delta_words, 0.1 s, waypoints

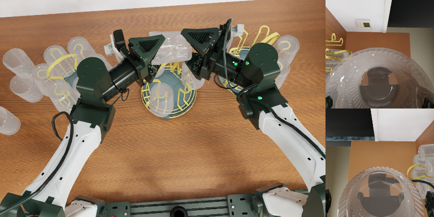R 44 564 364, -86 0 52, 0 100 0, 92. L -17 567 356, 78 0 63, 0 -100 0, 77. Camera 903, -2 94 34, 100 2 0

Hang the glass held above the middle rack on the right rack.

R left 1 tipright 1 open 1 L left 2 away 1 tipaway 0 close 41
